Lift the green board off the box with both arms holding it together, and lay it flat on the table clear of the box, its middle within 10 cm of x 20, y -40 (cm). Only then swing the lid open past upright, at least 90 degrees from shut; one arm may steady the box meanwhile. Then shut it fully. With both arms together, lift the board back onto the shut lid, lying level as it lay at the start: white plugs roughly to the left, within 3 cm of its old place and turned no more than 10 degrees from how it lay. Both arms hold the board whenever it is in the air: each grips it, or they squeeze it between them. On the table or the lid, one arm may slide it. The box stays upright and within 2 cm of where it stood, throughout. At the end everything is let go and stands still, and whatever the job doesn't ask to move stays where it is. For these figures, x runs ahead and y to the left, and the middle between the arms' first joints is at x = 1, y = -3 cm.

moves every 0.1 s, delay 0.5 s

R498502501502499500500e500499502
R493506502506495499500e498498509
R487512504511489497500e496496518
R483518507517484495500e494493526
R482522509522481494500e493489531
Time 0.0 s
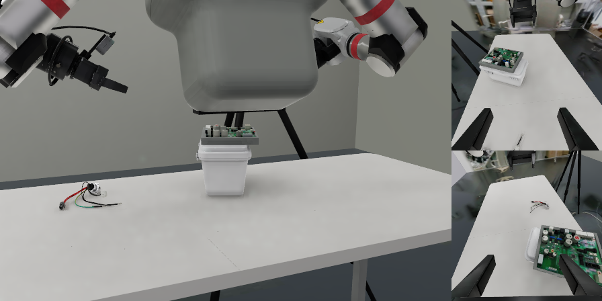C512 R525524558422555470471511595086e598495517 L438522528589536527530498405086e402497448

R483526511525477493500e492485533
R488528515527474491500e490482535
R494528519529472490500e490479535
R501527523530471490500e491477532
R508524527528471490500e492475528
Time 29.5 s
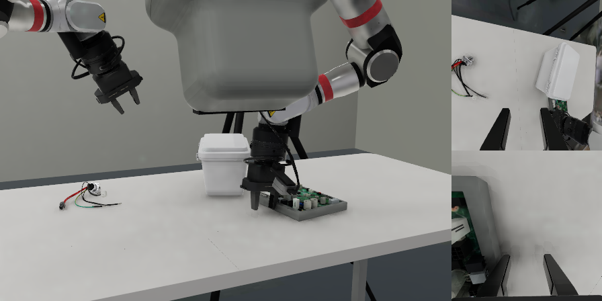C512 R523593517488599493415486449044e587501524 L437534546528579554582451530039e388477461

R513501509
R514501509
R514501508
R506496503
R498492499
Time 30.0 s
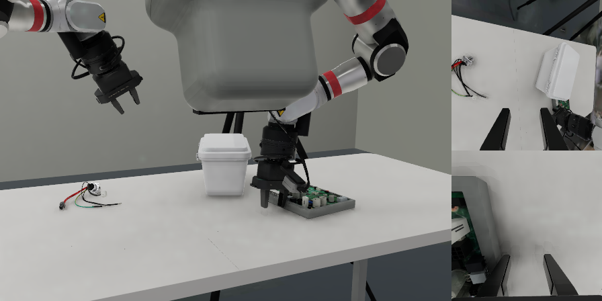C512 R529593521488599493415486449044e591498525 L437534546528579554582451530039e388477461

R495487498
R497486500
R498487501500500501500
R498487500
R499486500499500501500
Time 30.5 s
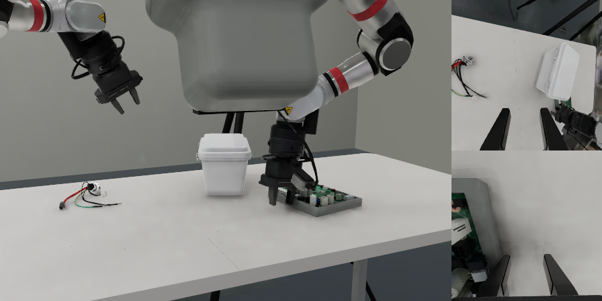C512 R533592523489599493415487449044e594494527 L437534546528579554582451530039e388477461

R499486499
R502486502499500502500
R503486503499500503500
R505488504499500503500
R506492504498500503500
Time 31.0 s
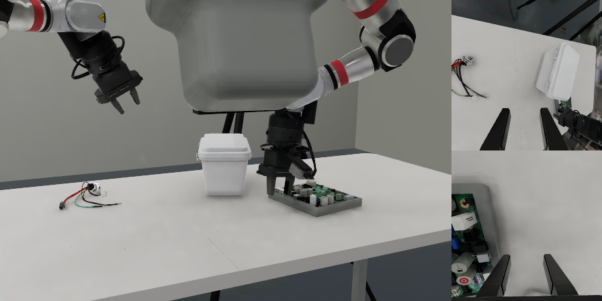C512 R532585523487599492415485449044e596491528 L437534546528579554582451530039e388477461

R509496506498500503500
R509498507498500503500
R509499506499500502500
R508499506499501502500
R507499504499501502500
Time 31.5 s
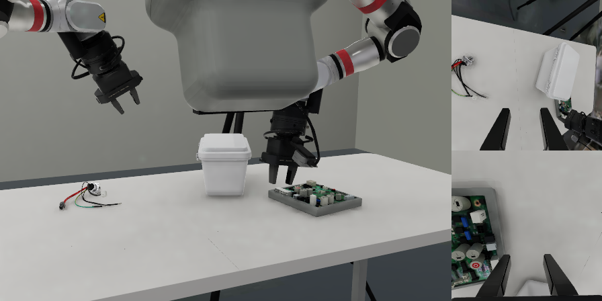C512 R534579524483598490416480449044e600486530 L437534546528579554582451530039e388477461

R507499505499500502500
R506499504
R506500504499500501500
R504500504499500502500
R504500504
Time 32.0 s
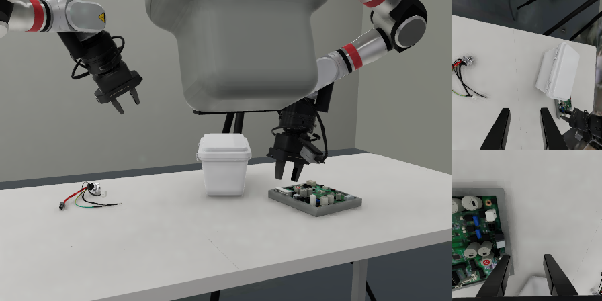C512 R538577526478597487417475450044e603480531 L437534546528579554582451530039e388477461

R504500503
R503500502499500501500
R504500502
R503500503500500501500
R502500503
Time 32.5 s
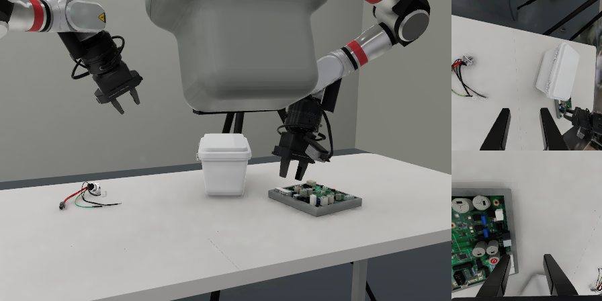C512 R541577528476596485418471451044e604477532 L437534546528579554582451530039e388477461

R503500502499500501500
R503500502
R503500503
R503500502500500501500
R503500502
